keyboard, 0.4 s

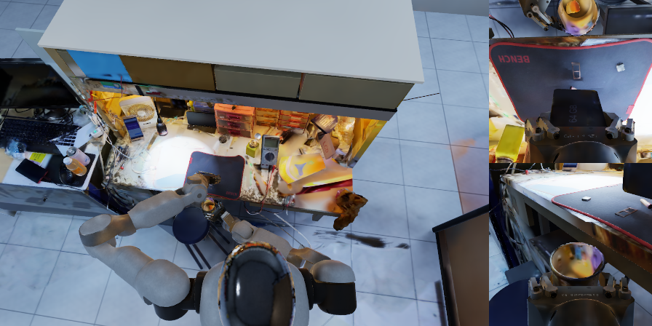R -214 1438 412, -64 49 59, 69 1 73, 71. L -182 1272 519, 10 82 57, -98 0 17, 81. Camera 1351, -1 91 42, 100 1 0

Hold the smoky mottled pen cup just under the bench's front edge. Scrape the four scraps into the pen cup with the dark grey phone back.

R> x19 L> a3 f11 s14 x21
